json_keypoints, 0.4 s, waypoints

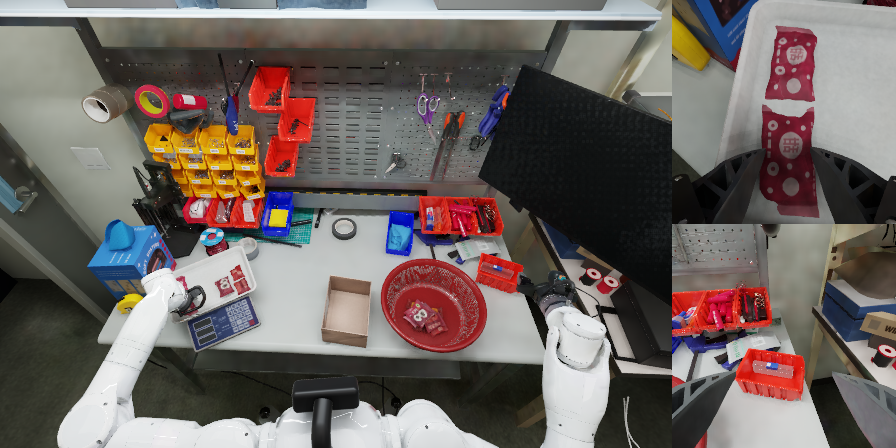R 397 -638 260, 84 -28 -47, -32 -95 0, 77. L 472 480 94, 36 22 -90, 53 -85 0, 37. Camera -126 -18 1120, 67 -3 -74, -6 -100 -2
{"right": {"points": [296.6, -605.0, 316.8, 412.4, -592.4, 260.2, 381.5, -684.6, 260.1]}, "left": {"points": [428.1, 453.7, 203.0, 486.6, 456.3, 94.6, 456.8, 504.3, 94.4]}}

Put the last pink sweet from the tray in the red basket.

{"right": {"points": [296.6, -605.0, 317.0, 412.4, -592.5, 260.4, 381.4, -684.6, 260.2]}, "left": {"points": [415.4, 432.7, 252.4, 470.0, 452.8, 147.0, 460.1, 470.2, 147.1]}}
